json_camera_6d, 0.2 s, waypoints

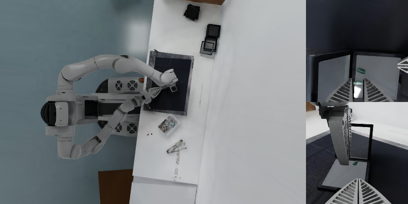R 52 -98 1977, 76 -43 49, 48 88 2, 0. L 109 -164 1976, -1 -2 100, -92 40 0, 16. Camera 2003, 0 3 -100
{"right": {"position": [0.052, -0.098, 1.977], "rotation": [0.435, -0.218, -0.874, 0.482, 0.876, 0.021], "gripper": 0.000}, "left": {"position": [0.109, -0.164, 1.976], "rotation": [0.403, 0.915, 0.027, -0.915, 0.403, 0.000], "gripper": 0.016}}

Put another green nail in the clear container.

{"right": {"position": [0.052, -0.098, 1.977], "rotation": [0.436, -0.217, -0.874, 0.481, 0.876, 0.022], "gripper": 0.000}, "left": {"position": [0.108, -0.163, 1.974], "rotation": [0.402, 0.915, 0.029, -0.915, 0.403, -0.006], "gripper": 0.013}}
